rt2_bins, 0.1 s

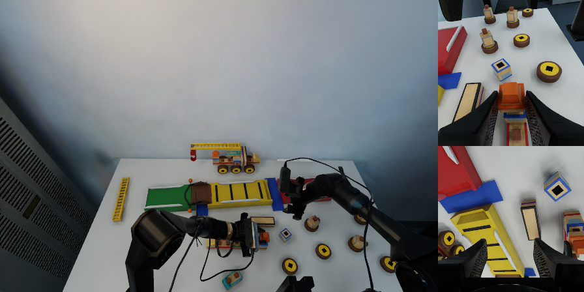R 297 -150 161, 26 28 -92, -95 26 -19, 53. L 209 -58 82, 7 -87 -49, -99 -1 -13, 31. Camera -112 80 872, 70 2 -72, 1 -100 -1

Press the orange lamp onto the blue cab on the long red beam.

0 128 128 128 128 128 128 119 128 128 128 128 128 128 255
